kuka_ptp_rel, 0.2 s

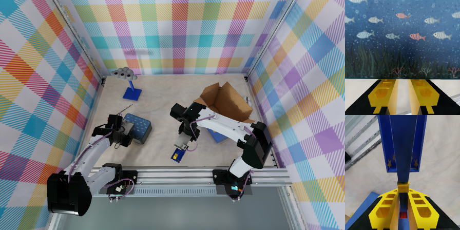R joints 52 95 78 -74 -4 -98, 176 -69 123, -6 3 -100, 51 86 0, 12. L joints -5 60 32 -46 4 15, 199 273 52, 28 -11 -95, -36 -93 0, 16. Camera -109 0 850, 51 1 -86, 0 -100 -2

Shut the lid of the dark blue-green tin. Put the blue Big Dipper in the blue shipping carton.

R: PTP_REL {A1 -1.90, A2 -3.70, A3 0.22, A4 -0.67, A5 -2.39, A6 5.45}
R: GRIP(0.0)
L: GRIP(0.0)
